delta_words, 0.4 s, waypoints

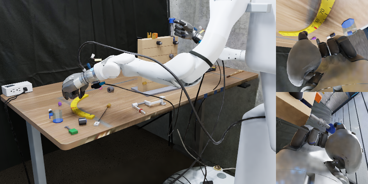R 187 122 1571, -81 -13 -57, 56 6 -82, 28, tips -80 -145 223, -78 -182 224, -38 -138 130, -17 -140 127, 0 -149 119. L -295 438 1211, -9 94 33, -97 0 -26, 44, tips -59 144 220, -59 198 221, -22 149 125, -2 151 121, 15 158 110. Camera 496, 0 32 95, 100 0 0

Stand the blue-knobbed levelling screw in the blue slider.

R down 13 away 2 tipaway 0 close 28t500500500i500499500 L right 0 tipaway 0 open 3i500500500l500500500
